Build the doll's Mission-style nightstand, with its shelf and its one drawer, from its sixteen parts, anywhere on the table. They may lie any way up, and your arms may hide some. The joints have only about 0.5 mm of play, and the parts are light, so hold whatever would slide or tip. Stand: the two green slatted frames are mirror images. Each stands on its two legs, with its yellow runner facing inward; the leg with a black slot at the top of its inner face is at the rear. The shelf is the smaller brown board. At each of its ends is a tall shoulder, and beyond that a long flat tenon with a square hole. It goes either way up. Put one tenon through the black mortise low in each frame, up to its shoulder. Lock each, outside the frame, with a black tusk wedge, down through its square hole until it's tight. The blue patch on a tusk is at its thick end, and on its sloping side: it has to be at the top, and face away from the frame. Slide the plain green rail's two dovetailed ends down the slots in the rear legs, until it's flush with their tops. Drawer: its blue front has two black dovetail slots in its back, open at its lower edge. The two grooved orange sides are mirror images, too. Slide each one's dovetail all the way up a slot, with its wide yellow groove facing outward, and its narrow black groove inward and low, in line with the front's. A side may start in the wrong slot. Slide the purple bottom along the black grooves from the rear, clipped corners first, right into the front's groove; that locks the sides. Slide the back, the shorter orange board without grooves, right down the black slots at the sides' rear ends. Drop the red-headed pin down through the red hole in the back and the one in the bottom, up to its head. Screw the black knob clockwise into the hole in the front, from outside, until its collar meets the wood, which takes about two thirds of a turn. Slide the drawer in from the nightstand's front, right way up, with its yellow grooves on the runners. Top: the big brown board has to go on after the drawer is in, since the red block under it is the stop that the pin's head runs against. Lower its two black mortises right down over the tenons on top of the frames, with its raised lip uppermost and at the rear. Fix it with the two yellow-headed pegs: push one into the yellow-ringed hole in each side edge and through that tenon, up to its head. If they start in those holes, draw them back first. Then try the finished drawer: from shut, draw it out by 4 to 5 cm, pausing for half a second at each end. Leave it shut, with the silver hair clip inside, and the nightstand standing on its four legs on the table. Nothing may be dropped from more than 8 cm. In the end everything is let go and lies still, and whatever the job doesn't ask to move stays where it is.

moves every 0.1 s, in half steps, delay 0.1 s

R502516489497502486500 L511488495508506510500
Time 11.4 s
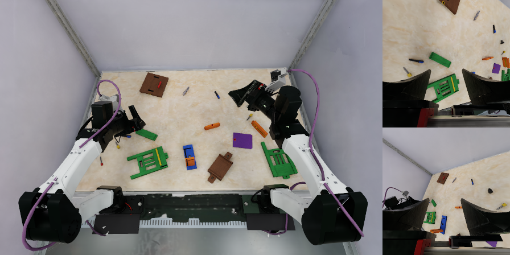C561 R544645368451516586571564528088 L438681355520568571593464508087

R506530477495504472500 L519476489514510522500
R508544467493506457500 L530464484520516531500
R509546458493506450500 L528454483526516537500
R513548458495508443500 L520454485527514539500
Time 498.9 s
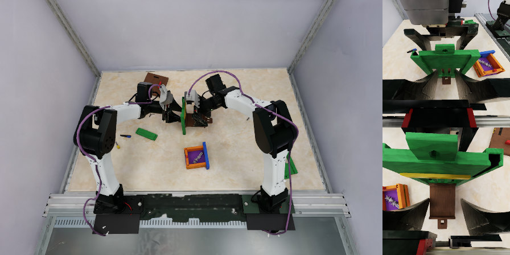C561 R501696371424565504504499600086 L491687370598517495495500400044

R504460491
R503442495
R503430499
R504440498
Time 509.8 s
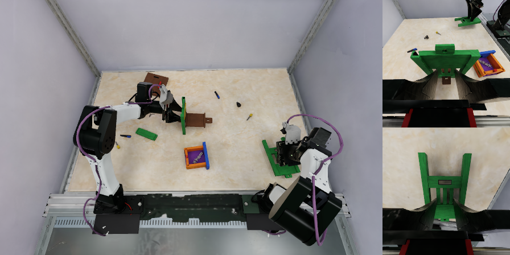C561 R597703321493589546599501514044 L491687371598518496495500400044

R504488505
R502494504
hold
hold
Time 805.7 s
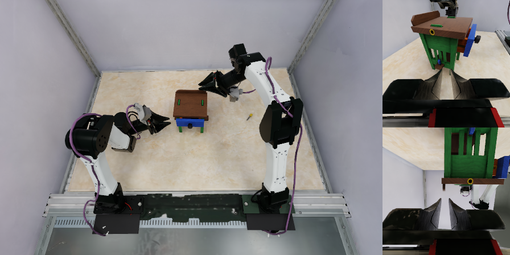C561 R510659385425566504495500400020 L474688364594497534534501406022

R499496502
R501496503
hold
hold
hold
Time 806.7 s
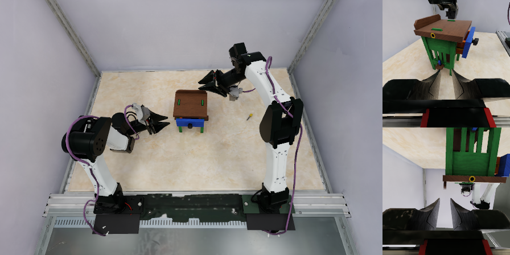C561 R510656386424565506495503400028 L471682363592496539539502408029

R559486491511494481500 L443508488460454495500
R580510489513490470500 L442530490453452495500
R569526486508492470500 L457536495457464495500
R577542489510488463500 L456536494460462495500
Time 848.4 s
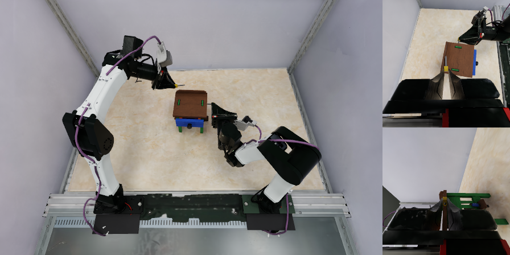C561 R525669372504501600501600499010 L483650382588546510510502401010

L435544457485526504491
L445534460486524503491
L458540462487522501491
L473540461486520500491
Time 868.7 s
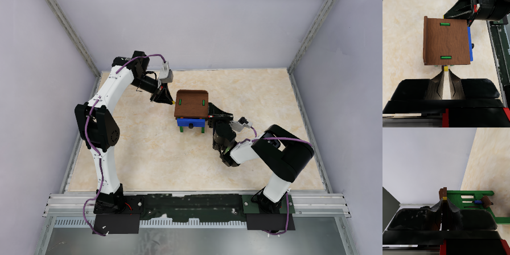C561 R522669372508500600500600500010 L480668375584553490493492401010

L492496502497496493491
L491496503494496494491
L490496501493496496491
L490496501493496496491
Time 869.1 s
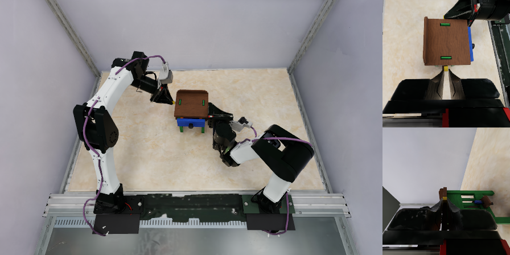C561 R522669372508500600500600500010 L480668375584553490493494400010

L490496501493496496491
L490496501493496496491
L490496501493496496491
L492496502496496495491
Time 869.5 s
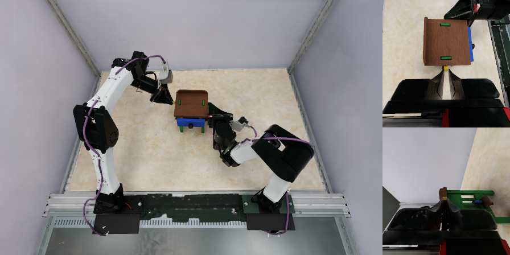C561 R522669372507500600500600500010 L480668375585553490493493400010

L496496499496498495491
L497496501
L497496501
hold
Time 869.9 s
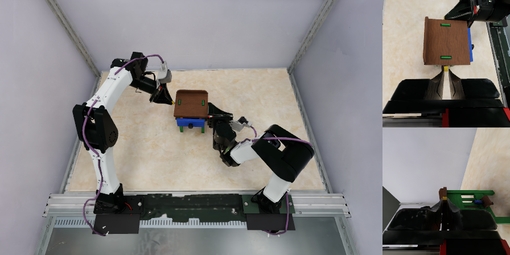C561 R521669372507500600500600500010 L480668375585551490494491401010

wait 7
L503498499
R500502500 L506498499
L507498500500500500491
R498502499 L508500498501500503491
L510500499
L510500499
R497502501 L509502501
R497502501499500497490 L511502502502502504491
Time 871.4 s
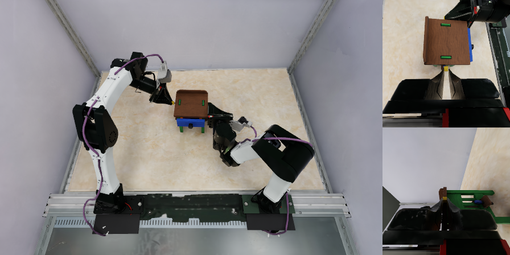C561 R521669372507500600500600500010 L479668374585551490495490401010

R497502501 L512502501
R497502501 L513502502
R497502501 L513502502
L513502502
L513502502
L513502502
L511502502
L508502503
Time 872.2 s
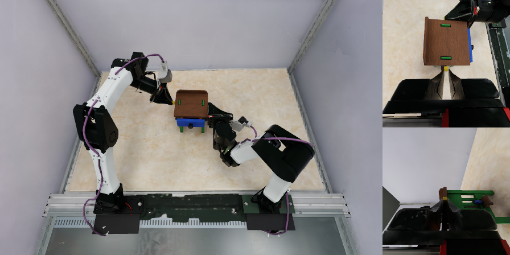C561 R521669372507500600501600500010 L481668374585551490494490401010

L503502502
L503502502
R497502501
R497502501
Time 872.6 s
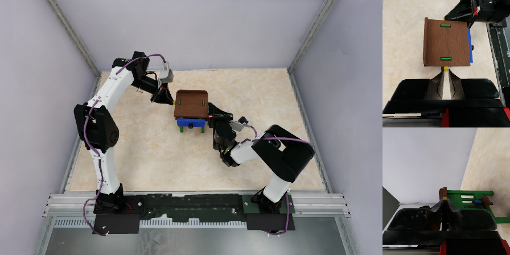C561 R522669372507500600501600500010 L481668374585552490494490401010

R497502501
R497502501
R496502499
R497502501500498500515 L500502500
R497502501500498500515 L497502501
R497502501500498500514
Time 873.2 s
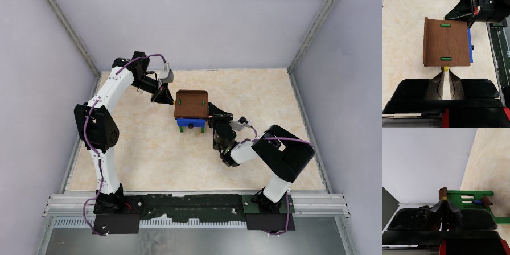C561 R522670372508501600504600498023 L481668374585552490494490401010

R496490499504498505500
R496490499504498505500
R497490501504498505500
R497490501504498505500
R497490501504498505500
R509488501504500505500
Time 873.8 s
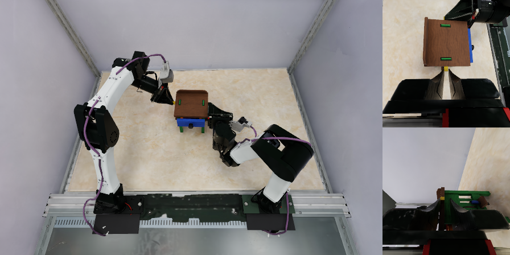C561 R522671372508501600504600498025 L481668374585553490494490401010

R523488501504500505500
R538488501504500505500
R553488500504500505500
R554476491504502505515
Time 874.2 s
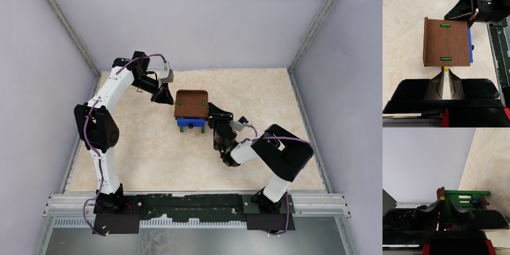C561 R522671372505501600504600499025 L481668374584553490494491401010

R552466480501506506515 L496502502
R550454476503512507511 L496502502
R554438481506514509500 L496502502
R555432465506514506500 L496502502
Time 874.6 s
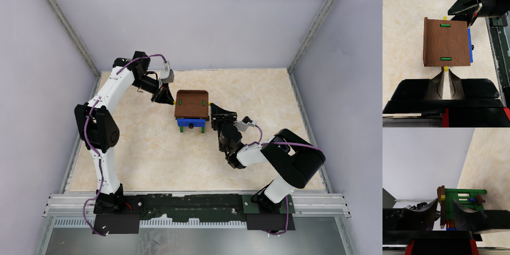C561 R524667369500502600505600498039 L481668374584553490493491401010

R556432449502514501500 L496502502
R556432439501514498500 L496502502
R553434435501516488500 L496502502
R555452433497518479500 L496502502
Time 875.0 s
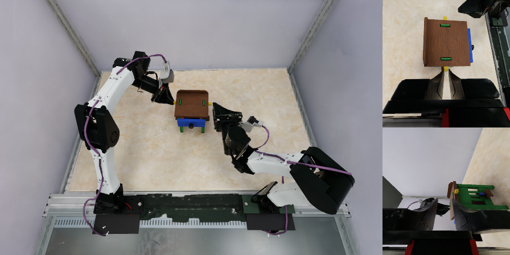C561 R525655360495499600504600501039 L481668374584553490493491401010

R552472436493518471500 L496502502
R549480434490518462500
R545484434490518454500
R542494459491520463500
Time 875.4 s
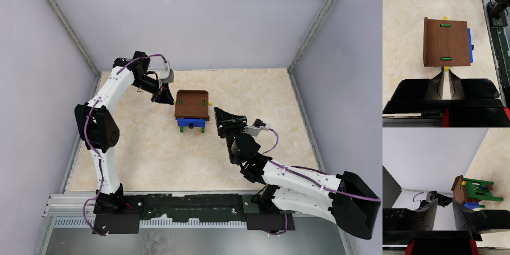C561 R525650347490501599519598500039 L481668374585552490493491401010

R538488465493520459500
R536486471495520458500
R525486463495518453500
R518480462498514453500
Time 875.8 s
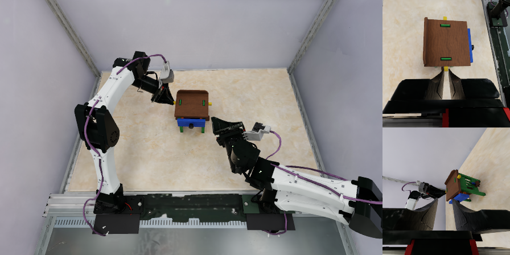C561 R521650338485507599541591499039 L481668374585552490493491401010

R519492475499518451500
R518502481498518448500
R511512491498518448500
R503518495500516447500
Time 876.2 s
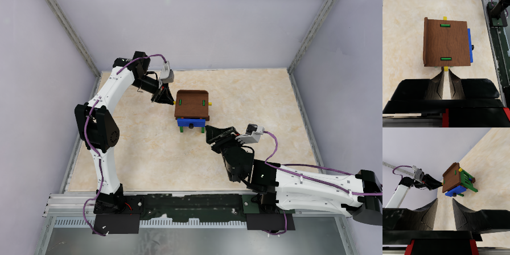C561 R516650331482513597562578501039 L481668374585552490493491401010

R496528507500516450500
R490532515502514451500
R486534532505516460500
R484532542506516466500
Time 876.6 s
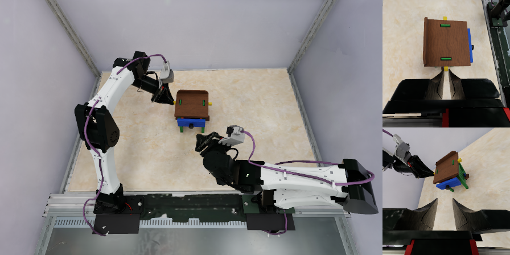C561 R509661330483522596583555502039 L481668374585552490493491401010

R491516542508516481500
R490502551511516495500
R491490557512518508500
R489488560511518512500
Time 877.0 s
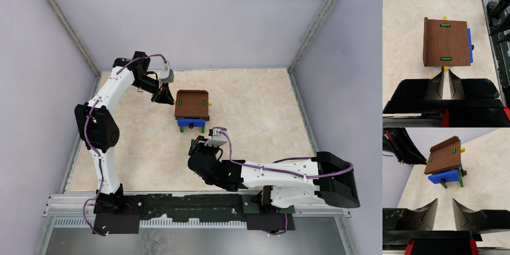C561 R505670332484526595591540504039 L481668374585552490493491401010

R491488557511518512500
R495474547512518515500
R499466545513518521500
R503464543513518521500
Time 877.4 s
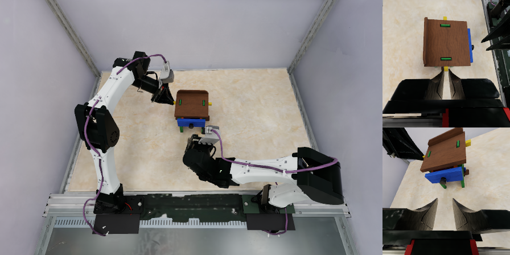C561 R501676336485527595593536504039 L481668374585552490493491401010

R505466542513520521500
R508470542512520518500
R509470540512520518500
R511468541512520518500
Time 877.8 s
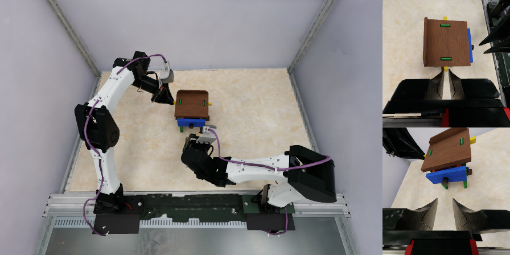C561 R499678337484527595593537505039 L481668374585552490493491401010

R511468541511520519500
R513464538511520519500
R515462534511520519500
R517458533512520518500
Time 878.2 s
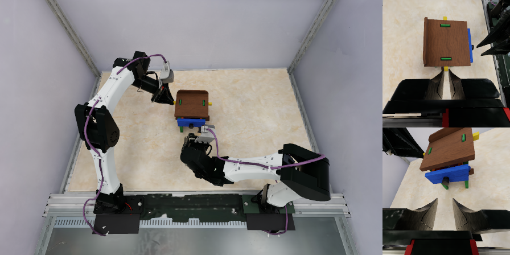C561 R498680339484527595593537505039 L481668374585552490493491401010

R519456532512520518500
R520458531510520517500
R522458532510520517500
R521462526510520514500
